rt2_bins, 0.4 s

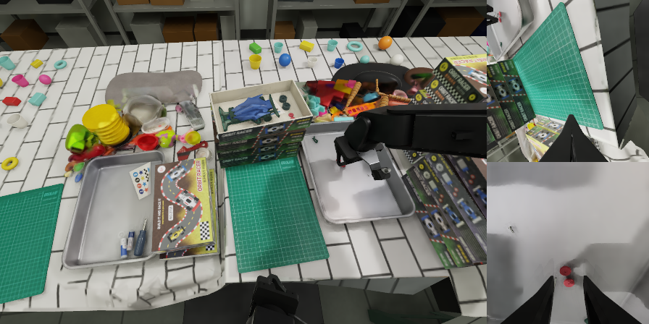R 531 -261 29, 0 0 -100, -29 96 0, 31. L 233 -27 84, 64 -18 -74, -71 21 -67, 0. Base. Camera 218 24 567, 50 1 -86, 0 -100 -1

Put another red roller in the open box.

0 128 126 128 128 128 127 173 128 128 128 128 128 128 255 128 128 128
